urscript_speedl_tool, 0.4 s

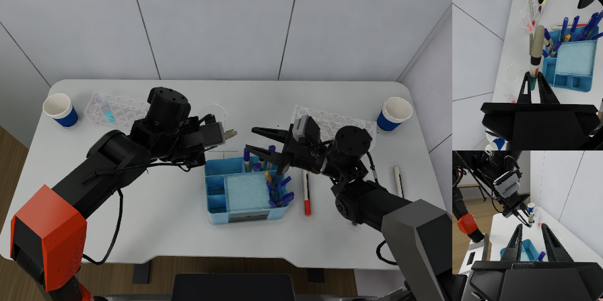R 51 583 319, -94 0 34, 34 1 94, 35. L -39 634 347, 63 64 44, 21 41 -89, 14. Camera 853, -1 89 45, 100 1 0

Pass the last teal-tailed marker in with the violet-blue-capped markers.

speedl(in_tool([0.002, 0.000, -0.003, 0.01, 0.00, -0.01]), a=5) # right
rq_move(166) # right
speedl(in_tool([0.001, 0.002, 0.000, 0.00, 0.00, 0.00]), a=5) # left
rq_move(255) # left
